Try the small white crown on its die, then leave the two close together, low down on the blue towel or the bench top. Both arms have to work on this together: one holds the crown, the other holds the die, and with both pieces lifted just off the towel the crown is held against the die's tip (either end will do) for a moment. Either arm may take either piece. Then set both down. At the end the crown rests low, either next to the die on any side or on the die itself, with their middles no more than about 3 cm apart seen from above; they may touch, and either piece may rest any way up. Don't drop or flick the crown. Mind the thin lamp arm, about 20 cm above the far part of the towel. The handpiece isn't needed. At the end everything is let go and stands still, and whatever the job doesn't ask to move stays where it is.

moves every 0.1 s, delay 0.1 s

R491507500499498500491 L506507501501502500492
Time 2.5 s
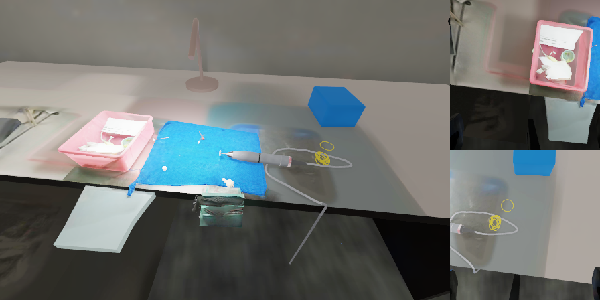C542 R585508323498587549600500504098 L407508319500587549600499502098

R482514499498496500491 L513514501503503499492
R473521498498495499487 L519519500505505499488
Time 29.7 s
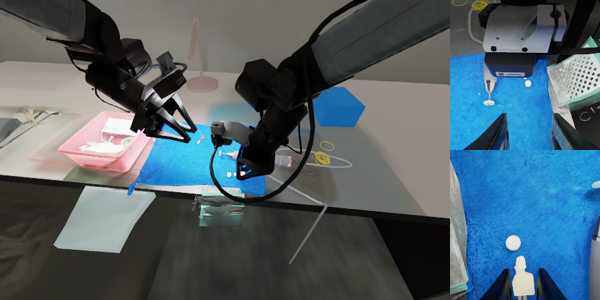C542 R510583323465593506525503597026 L484560328581555480476499403033

hold
hold
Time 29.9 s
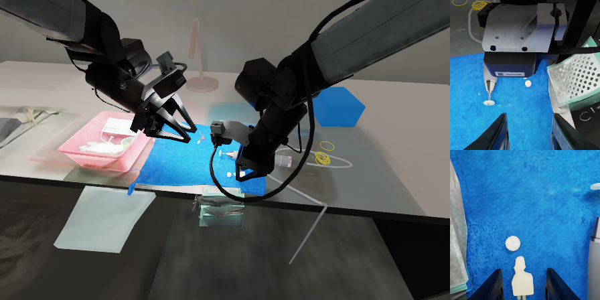C542 R510583323465593507524502597032 L484560328581555480476499403033

hold
R499498499500500501500
R499495500501500502500
R498488501502500503500
R498481502503500504500
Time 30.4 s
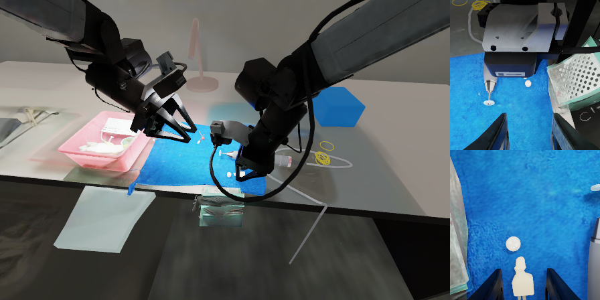C542 R510583323465593506524502597032 L484560328581555480476499403033

R503469500502500503500
R508457499502500501500
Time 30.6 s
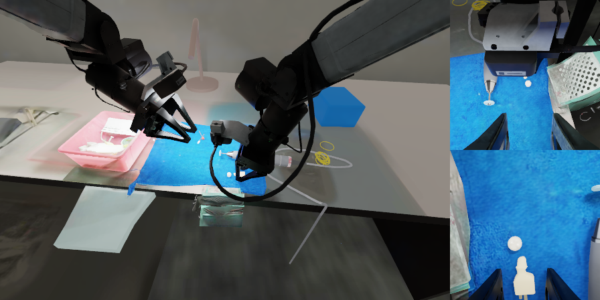C542 R510582322465593505524503597032 L484560328581555480476499403033

R508455502502500502500
R507459505503501502500
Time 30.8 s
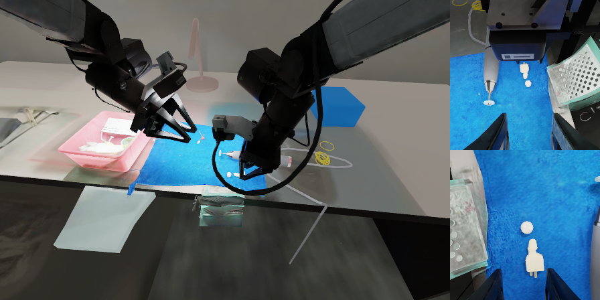C542 R511577320466594503523505597032 L484560328581555480476499403033

R506474505503501502500
R504484505503501502500
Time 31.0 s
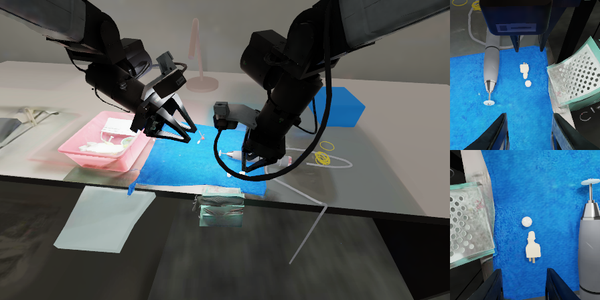C542 R512572320466594503523505597032 L484560328581555480476499403033

R503490505503501502500
R502490505502501502500
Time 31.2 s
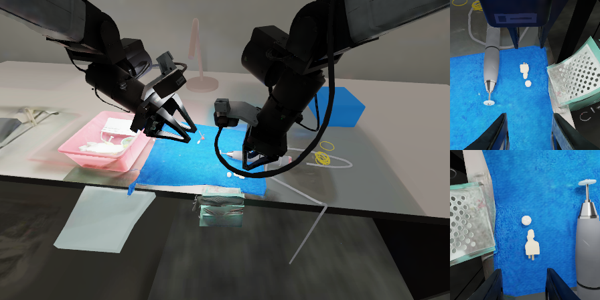C542 R512571321466594504522504597032 L484560328581555480476499403033

R503490505502502502500
R502490505502502502500
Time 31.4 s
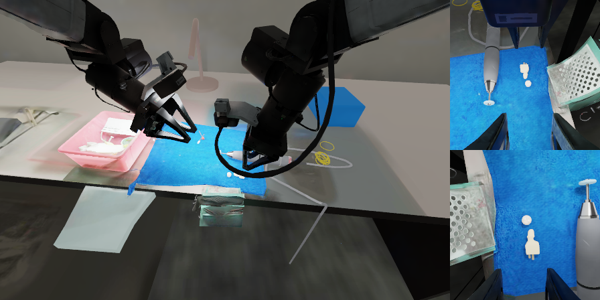C542 R512571320466594503522504597032 L484560328581555480476499403033

R502491504502501502500
R500494502
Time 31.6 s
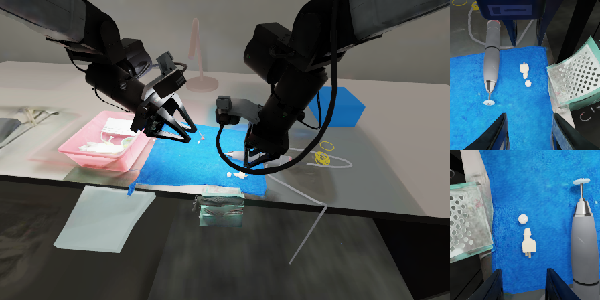C542 R513569321465594505523504597032 L484560328581555480476499403033

R500497501
hold
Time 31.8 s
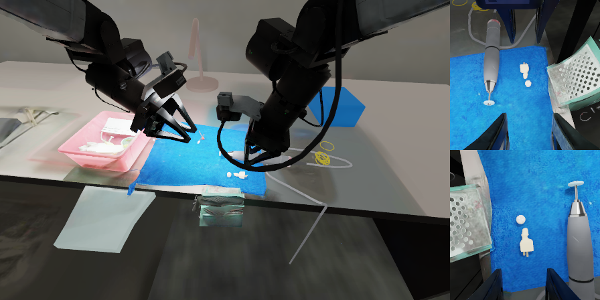C542 R513568322464593506523503597032 L484560328581555480476499403033

hold
hold
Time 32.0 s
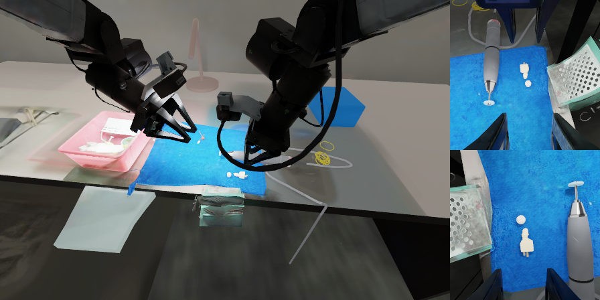C542 R513568322464593506523503597032 L484560328581555480476499403033

hold
hold
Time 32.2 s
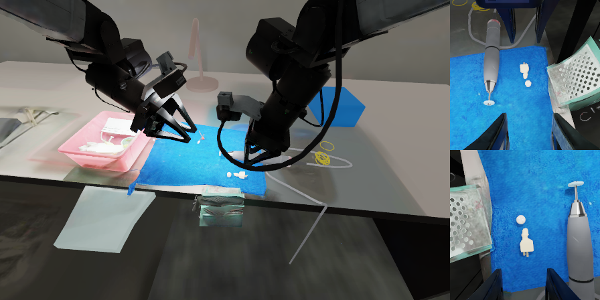C542 R513568322464593506523503597032 L484560328581555480476499403033

hold
hold
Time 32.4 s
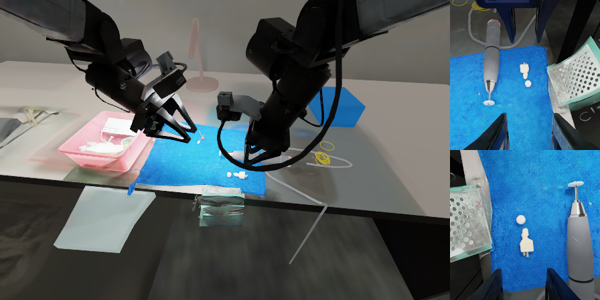C542 R513568322464593506523503597032 L484560328581555480476499403033

hold
hold
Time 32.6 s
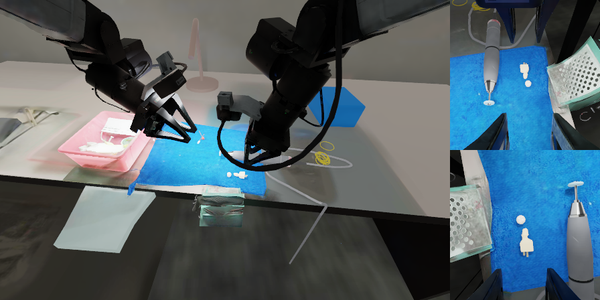C542 R513568322464593506523503597032 L484560328581555480476499403033

hold
hold
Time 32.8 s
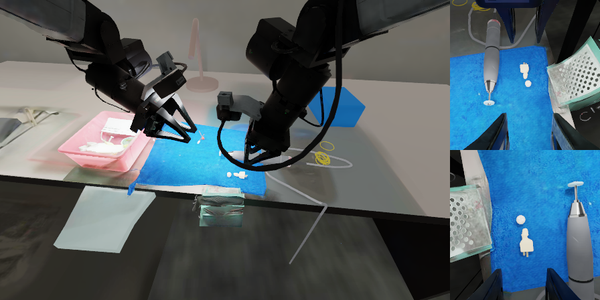C542 R513568322464593506523503597032 L484560328581555480476499403033

hold
hold
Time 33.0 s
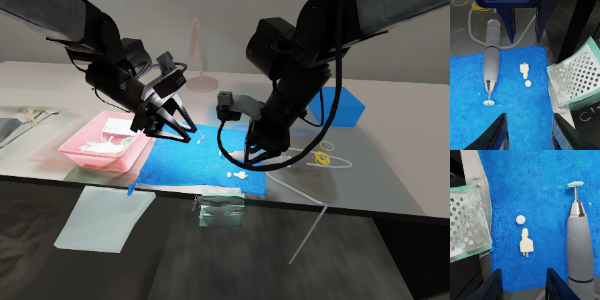C542 R513568322464593506523503597032 L484560328581555480476499403033

done
